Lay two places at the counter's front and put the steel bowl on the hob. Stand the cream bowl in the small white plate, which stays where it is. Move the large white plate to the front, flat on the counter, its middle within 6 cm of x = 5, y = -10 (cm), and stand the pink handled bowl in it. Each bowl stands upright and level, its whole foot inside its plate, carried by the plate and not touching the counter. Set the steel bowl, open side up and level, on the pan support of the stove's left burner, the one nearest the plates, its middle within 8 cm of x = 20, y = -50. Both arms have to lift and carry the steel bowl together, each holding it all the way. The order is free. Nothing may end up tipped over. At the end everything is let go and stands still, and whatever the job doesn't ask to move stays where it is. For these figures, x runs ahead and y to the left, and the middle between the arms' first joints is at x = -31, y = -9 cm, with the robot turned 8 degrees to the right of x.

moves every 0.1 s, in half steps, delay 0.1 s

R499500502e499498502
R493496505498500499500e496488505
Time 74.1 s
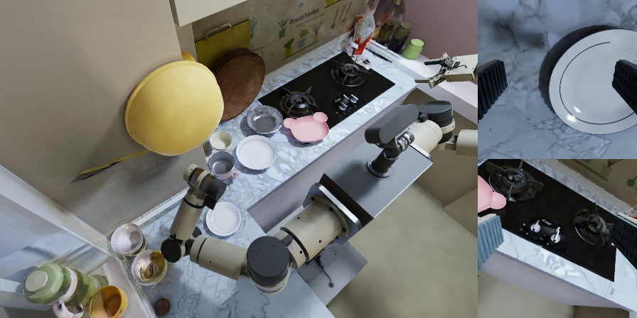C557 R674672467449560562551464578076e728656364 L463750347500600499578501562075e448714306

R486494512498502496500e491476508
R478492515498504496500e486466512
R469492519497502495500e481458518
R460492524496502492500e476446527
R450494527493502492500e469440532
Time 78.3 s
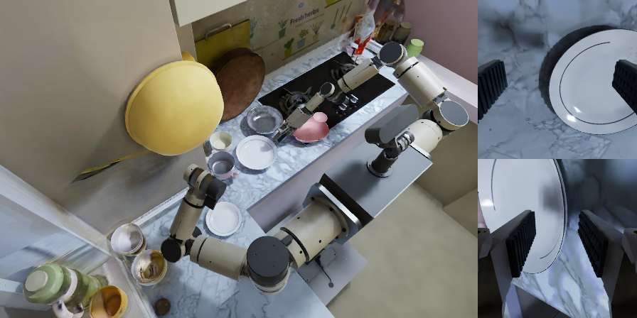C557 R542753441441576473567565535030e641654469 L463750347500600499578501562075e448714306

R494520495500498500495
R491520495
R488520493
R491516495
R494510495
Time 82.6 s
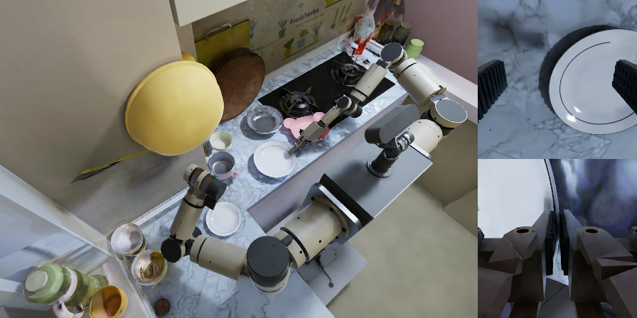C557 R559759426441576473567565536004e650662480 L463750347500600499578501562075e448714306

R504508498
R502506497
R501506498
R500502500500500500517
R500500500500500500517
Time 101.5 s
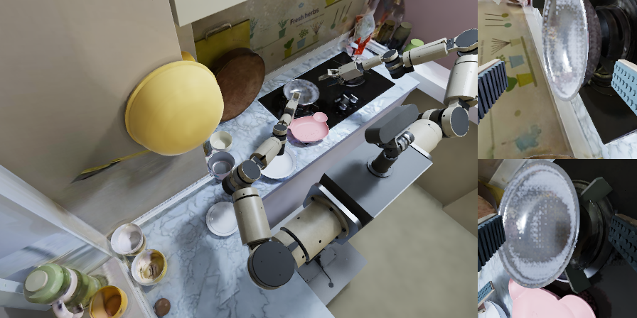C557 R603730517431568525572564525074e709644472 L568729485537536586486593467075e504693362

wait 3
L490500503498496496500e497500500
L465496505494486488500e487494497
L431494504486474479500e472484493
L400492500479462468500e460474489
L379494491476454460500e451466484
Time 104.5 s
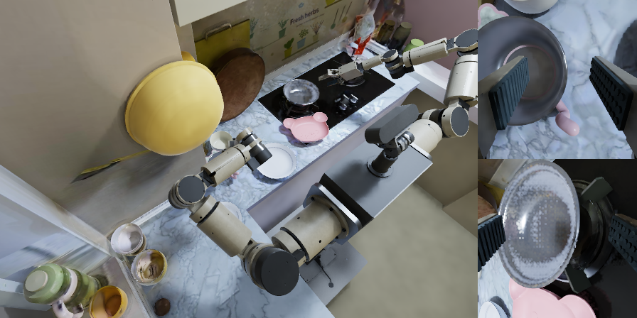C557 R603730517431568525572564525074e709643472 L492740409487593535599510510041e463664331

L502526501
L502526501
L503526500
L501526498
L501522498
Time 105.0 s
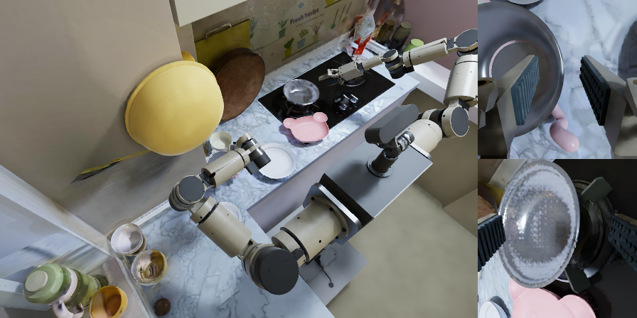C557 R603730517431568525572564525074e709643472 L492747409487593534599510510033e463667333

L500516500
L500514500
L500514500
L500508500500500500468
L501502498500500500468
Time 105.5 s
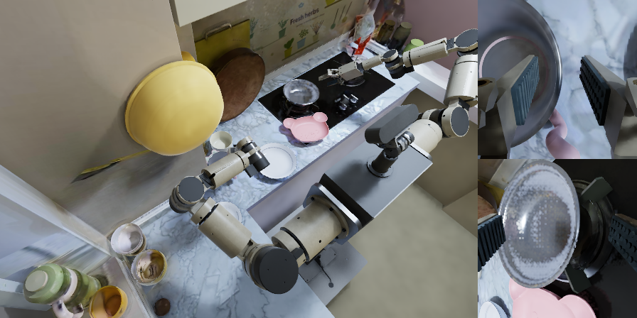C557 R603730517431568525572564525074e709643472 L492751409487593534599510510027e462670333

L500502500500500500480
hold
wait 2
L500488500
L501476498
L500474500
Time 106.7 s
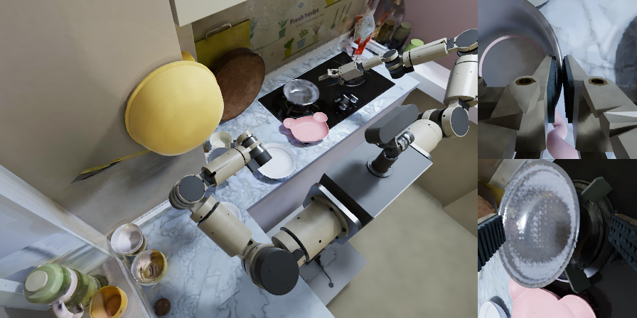C557 R603730517431568525572564525074e709643472 L492743409487593534599510510005e463665332

L499474502
L500474500
L502472501
L502472501
L500472500
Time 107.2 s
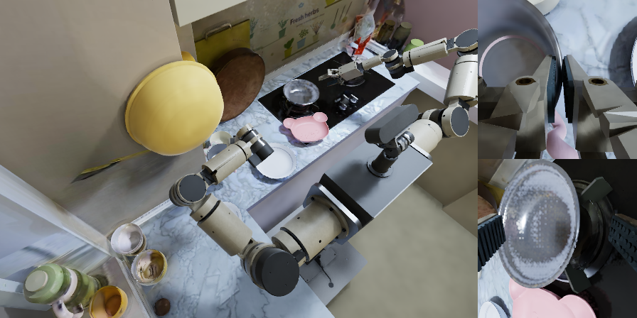C557 R603730517431568525572564525074e709643472 L492735409487593534599510510005e465661331

L499472502
L499486502
hold
hold
hold
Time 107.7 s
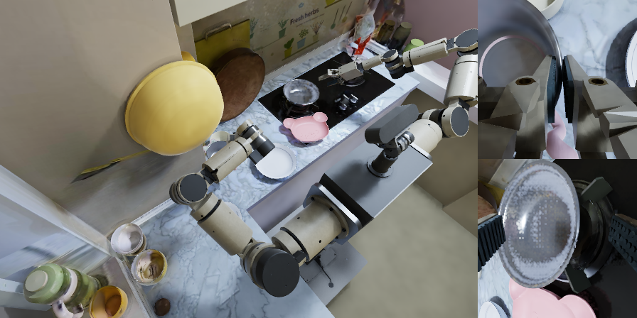C557 R603730517431568525572564525074e709643472 L492731409487593534599510510005e466660331

L516502502500508500496e502504507
L557512509498526503496e511516524
L604524511496550505496e525534548
L643528507495568503496e532548559
L665526499497574500496e542558566
L671522488498574496496e545562562
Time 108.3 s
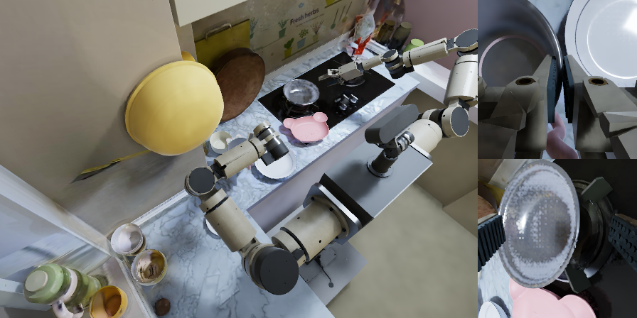C557 R603730517431568525572564525074e709643472 L518735411500594535594512467005e471667341

L657514480499566494496e547558553
L624506479502552494496e538548538
L575502483502532494496e524530522
L526502493500510497496e508512506
L504502498
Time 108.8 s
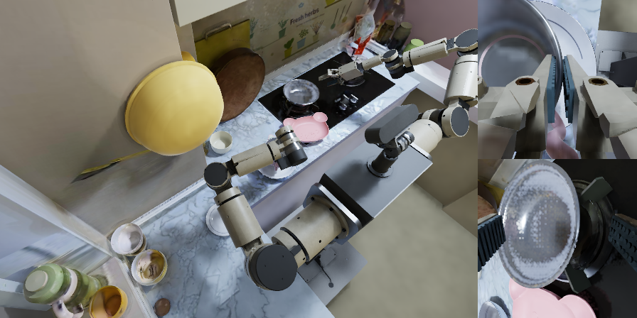C557 R603730517431568525572564525074e709643472 L550738407520593531569510428005e481679352

hold
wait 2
L500510500
L500520500
L500522500
L500522500
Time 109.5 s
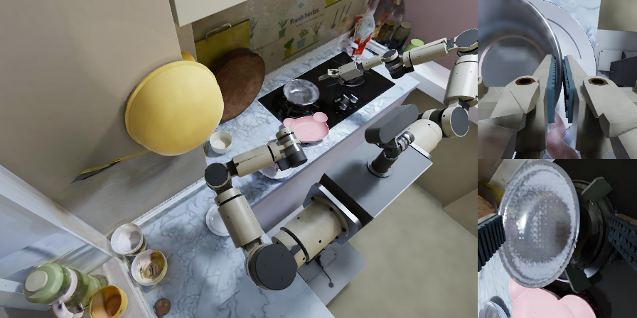C557 R603730517431568525572564525074e709643472 L550740407520593531568510428005e481681352

L500522500
L500522500
L500524500
L500524500
L500518500
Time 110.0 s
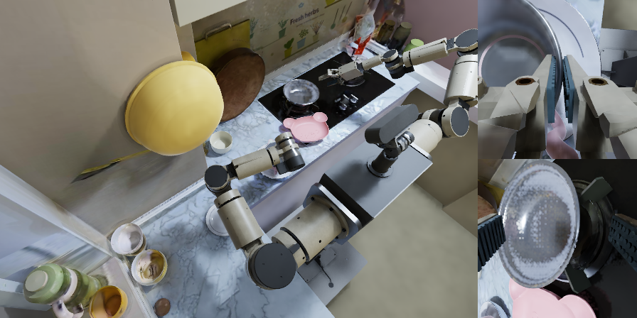C557 R603730517431568525572564525074e709643472 L550747407520593531568510428005e480685352

L500514500
L500512500
L500510500
L500506500
L500504500
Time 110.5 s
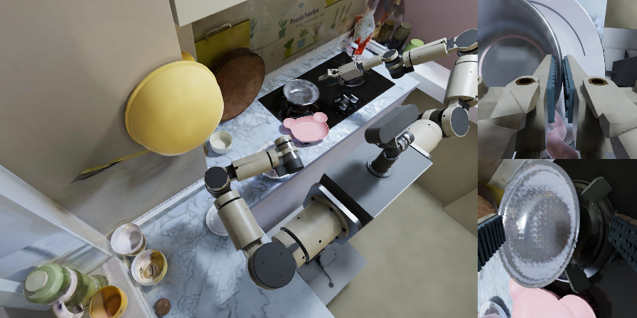C557 R603730517431568525572564525074e709643472 L550750407520593531568509428005e480687352

L500504500500500500526
L500502500500500500526
L500500500500500500520
hold
hold
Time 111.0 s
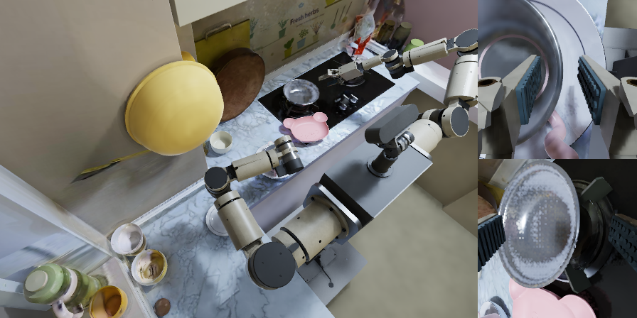C557 R603730517431568525572564525074e709643472 L550751407520593531568509428029e480687352

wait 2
L500488500
L500476500
L500474500
L500474500
L500472500500500500540
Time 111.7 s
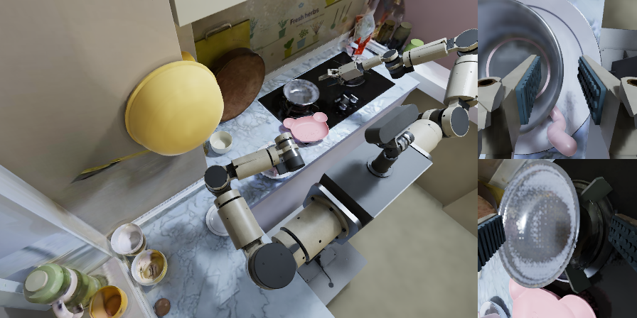C557 R603730517431568525572564525074e709643472 L550746407520593531569509428029e480685352

L500472500500500500540
L499474502502500501534
L499474502502500501516
L500472500500500500506
L502472501
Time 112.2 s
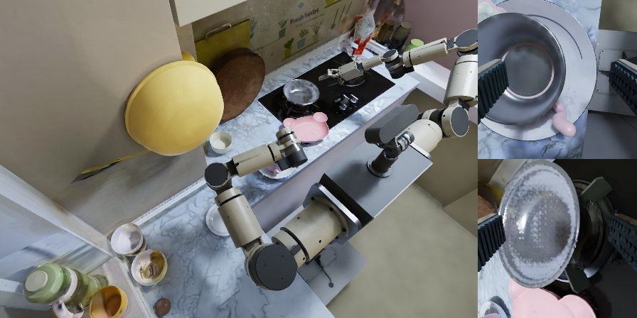C557 R603730517431568525572564525074e709643472 L550739407519593531569510428074e481680352

L502486501
hold
hold
hold
L483504522500488497500e497502498
L429514579501454496500e492504497
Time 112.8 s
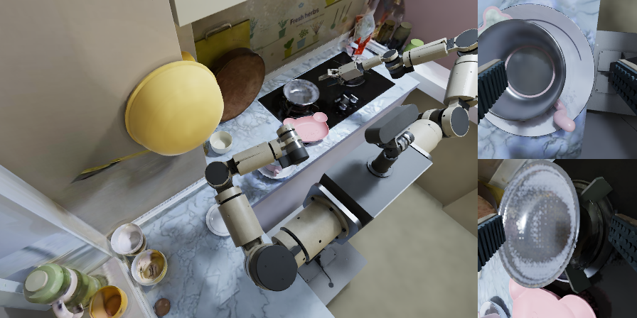C557 R603730517431568525572564525074e709643472 L549736408519593531570509429075e481678352

L357526634504416495500e492504497
L295530651511398496500e491504495
L260524631516398500500e489506494
L275512589516414502500e492506497
L353504544512448504500e494504498
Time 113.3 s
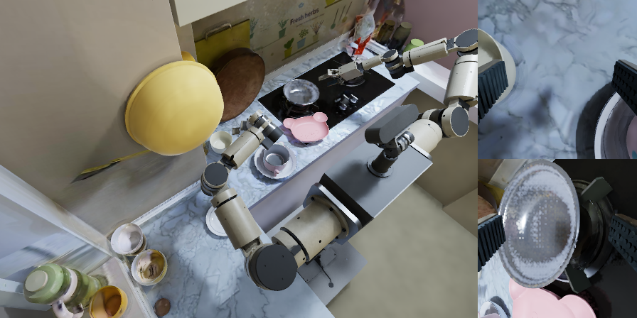C557 R603730517431568525572564525074e709643472 L501742442489589545599509505075e479679351

L446502513505482504500e498502499
L493500502
hold
hold
hold
L500512500500500500460
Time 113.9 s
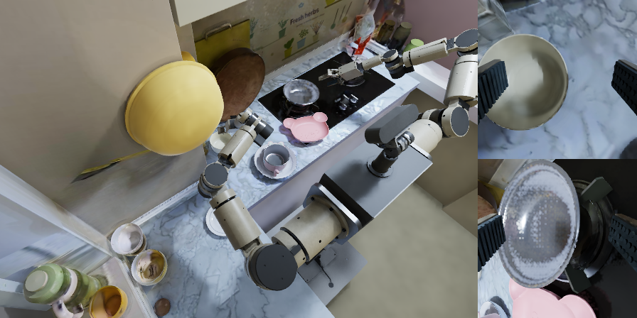C557 R603730517431568525572564525074e709643472 L488742446480587546597511521075e479680351

L501522498500500500460
L501524498498500499467
L503526500498500499485
L503526500
L501526498
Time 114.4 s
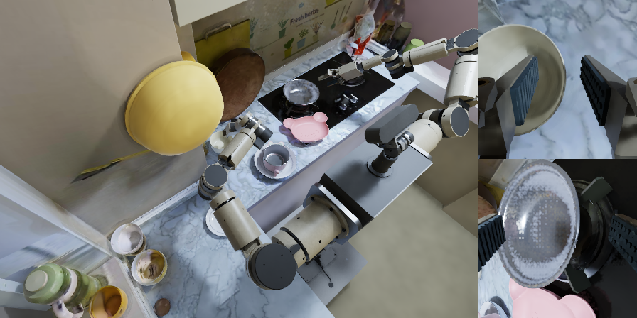C557 R603730517431568525572564525074e709643472 L488748446481587546597511521033e478683351

L501526498
L501526498
L500520500
L500514500
L500514500
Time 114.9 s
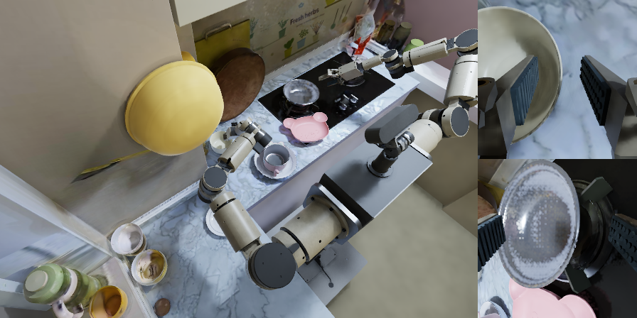C557 R603730517431568525572564525074e709643472 L489754445481587546597511521033e478686351

L500514500
L500508500500500500467
L500502500500500500467
L498500499500500500480
L498500499
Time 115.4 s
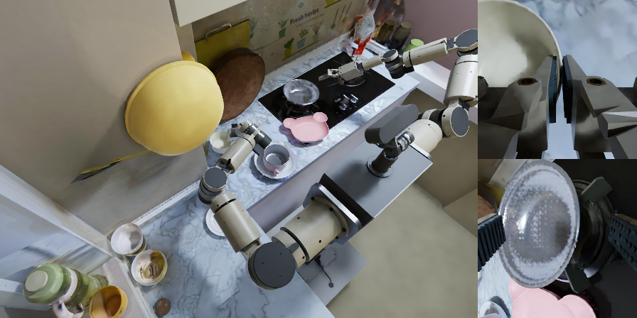C557 R603730517431568525572564525074e709643472 L489756446481587546597511521004e478687351

L500502500
hold
L500488500
L500476500
L500472500
L500472500
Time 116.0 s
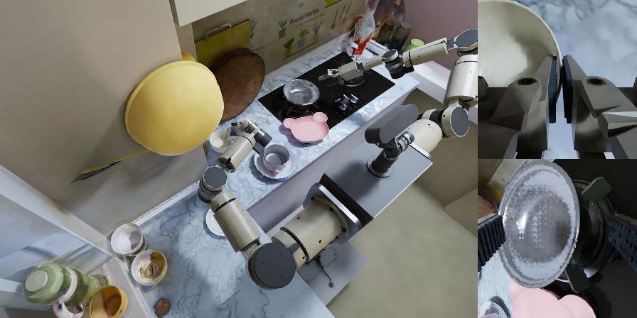C557 R603730517431568525572564525074e709643472 L489753445481587545597510521004e478686351

L500472500
L500474500
L499474502
L499472502
L500472500
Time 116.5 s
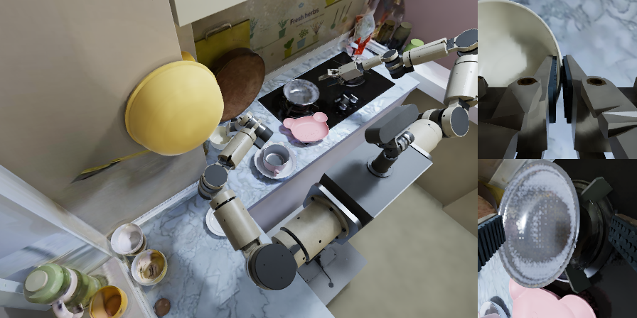C557 R603730517431568525572564525074e709643472 L488746445481587545597510521004e478682351

L500472500
L499484502
L500496503
hold
hold
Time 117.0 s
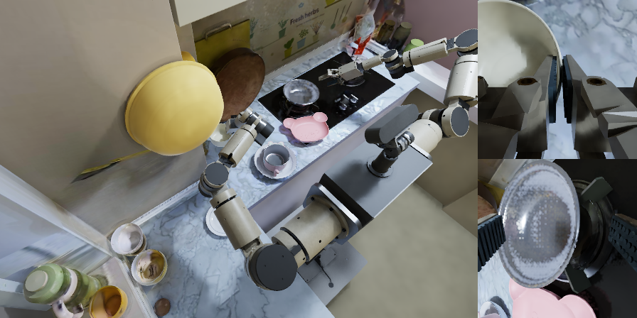C557 R603730517431568525572564525074e709643472 L489742445481587546597510521004e479679351

hold
L500500497e497500498
L503500492500496497497e495496496
L508500486499492494497e495494496
L510500477499488494497e494490495
L514502470498486493497e495486493
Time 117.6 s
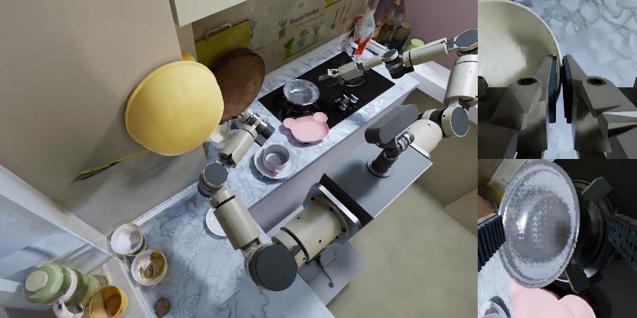C557 R603730517431568525572564525074e709643472 L490742443481588544596508525004e478678350

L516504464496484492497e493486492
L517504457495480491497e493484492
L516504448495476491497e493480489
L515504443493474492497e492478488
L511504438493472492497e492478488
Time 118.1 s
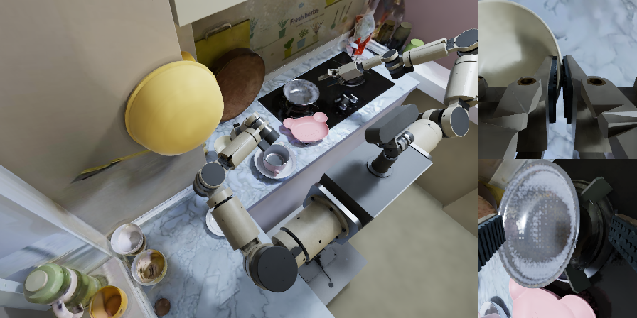C557 R603730517431568525572564525074e709643472 L495743431481591536590501544004e476673348

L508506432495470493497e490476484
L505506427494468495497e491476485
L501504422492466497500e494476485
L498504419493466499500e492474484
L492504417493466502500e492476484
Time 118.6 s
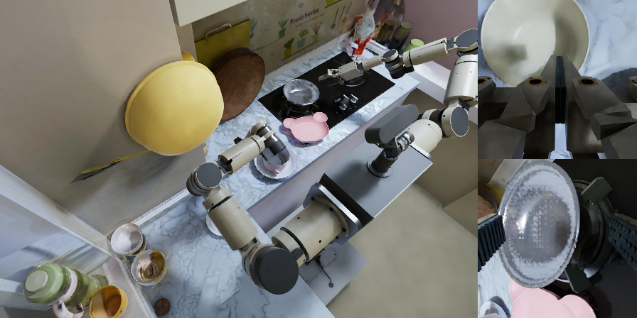C557 R603730517431568525572564525074e709643472 L496745410476594523571501570000e474667344

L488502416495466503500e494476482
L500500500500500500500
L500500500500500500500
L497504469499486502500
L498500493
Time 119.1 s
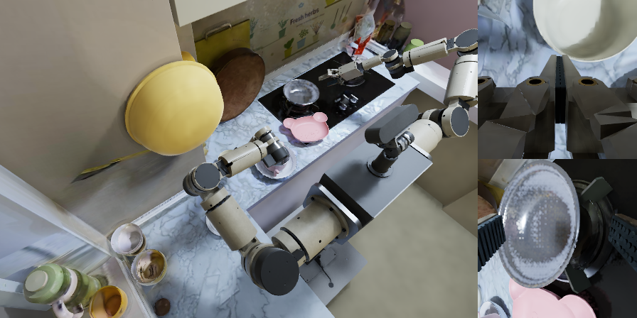C557 R603730517431568525572564525074e709643472 L495745399472595516558504581000e473664341

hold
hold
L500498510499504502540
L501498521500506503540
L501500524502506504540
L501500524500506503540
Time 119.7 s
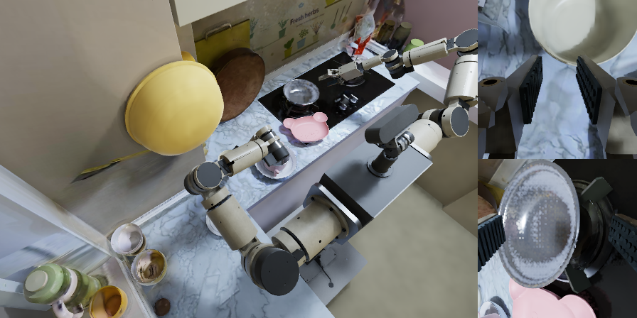C557 R603730517431568525572564525074e709643472 L495745401471594517560504580034e475663343

L501498524500506503535
L500498523502506504522
L500500523499506504508
L501500524499506504500
L503500522502506504500
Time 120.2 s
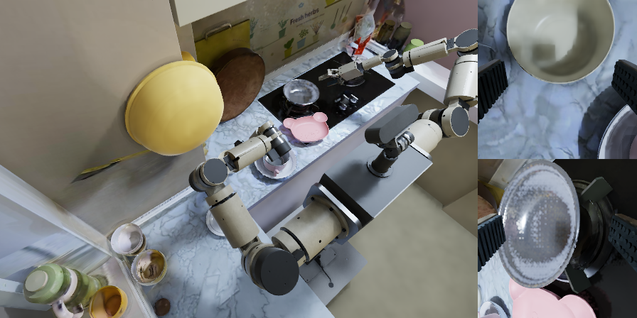C557 R603730517431568525572564525074e709643472 L495744408468593519564506576075e479664346

L501500521500506503500
L500500513
L501500511500502503500
L502500517500504503500
L502500514
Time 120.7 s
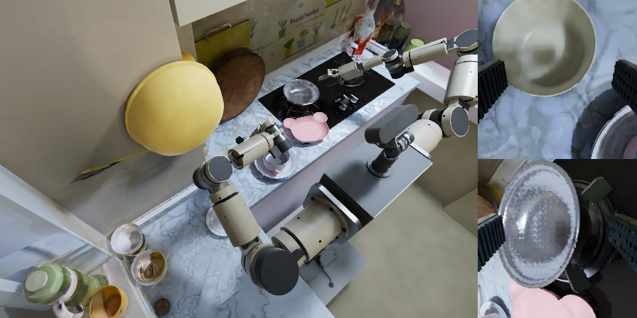C557 R603730517431568525572564525074e709643472 L495744413466592521567508574075e482665348

L500500513500504503500
L500500513
L501500511502504501500
L501500511
L500500510499502502500
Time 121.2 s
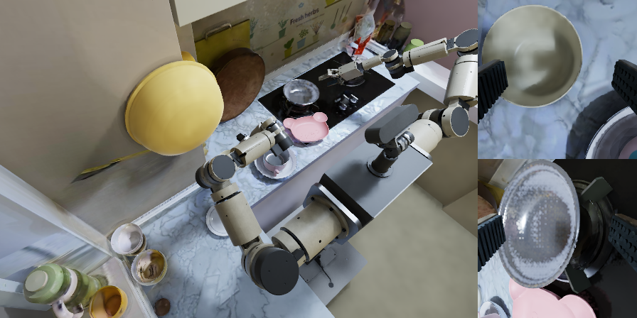C557 R603730517431568525572564525074e709643472 L496744417466591523570508571075e484665349

L501500508
L501500506499502502500
L499500507
L499500507502502501500
L501500506
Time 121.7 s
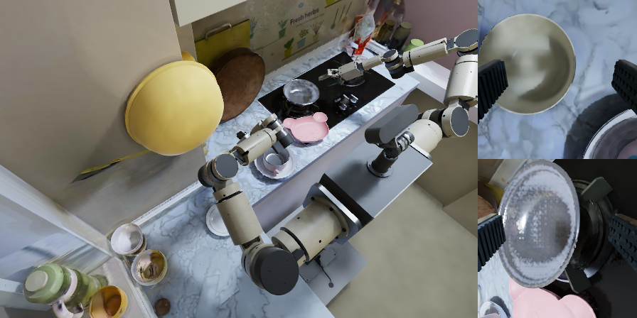C557 R603730517431568525572564525074e709643472 L496744420465591523571509570075e486666351

hold
L500502503499502502500
L501502506
L502500504
L500500503
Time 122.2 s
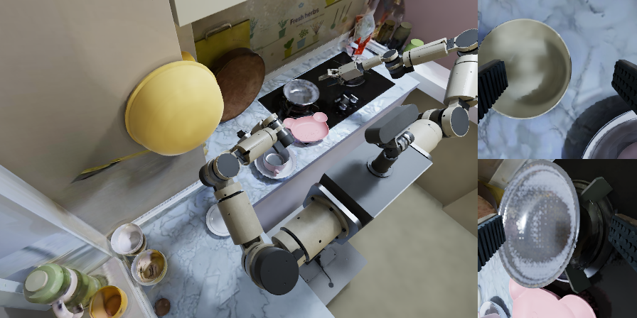C557 R603730517431568525572564525074e709643472 L496744421464590524571510569075e487666351

L499500504500502500500
hold
L500500503
L501500506502502501500
L499502504
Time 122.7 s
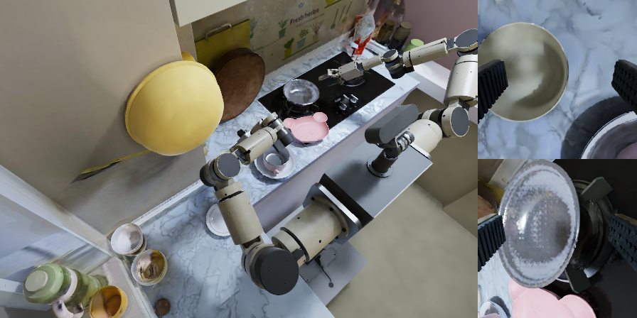C557 R603730517431568525572564525074e709643472 L496743422464590524572510569075e487666352

L500502503
L500500503499502502500
hold
hold
hold
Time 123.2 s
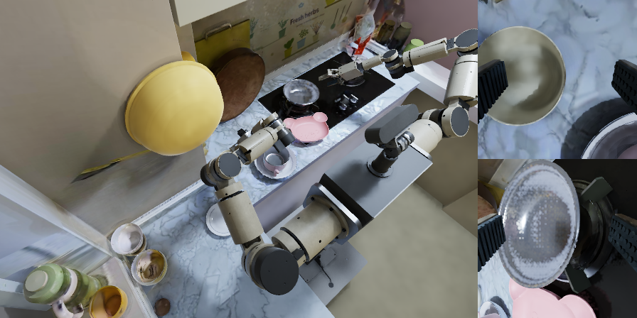C557 R603730517431568525572564525074e709643472 L496743423464590525573511568075e488666352

hold
L500510500500500500460
L500520500500500500460
L501522498500500500466
L501522498500500500485
L498522499
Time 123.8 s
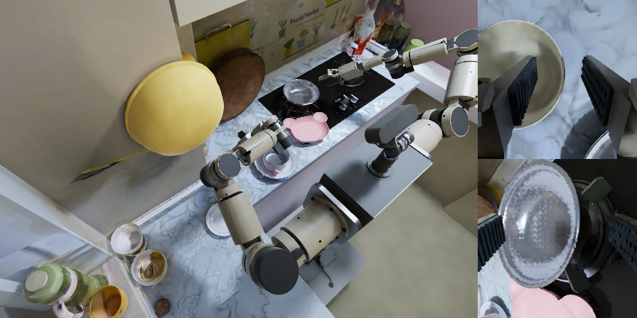C557 R603730517431568525572564525074e709643472 L496747423464590525573511568034e488668352

L498522499
L500522500
L500522500
L501520498
L501516498
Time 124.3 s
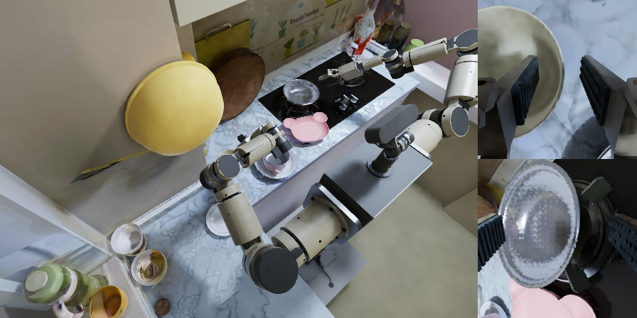C557 R603730517431568525572564525074e709643472 L496753423464590525573511568033e487671353

L500514500
L500514500
L500508500500500500468
L500502500500500500468
L500500500500500500480
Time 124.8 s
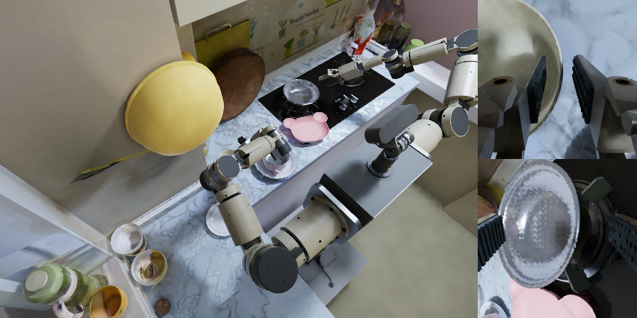C557 R603730517431568525572564525074e709643472 L496756423464590525573511568012e487673354

hold
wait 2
L500490500
L500480500
L504478498
L508478496
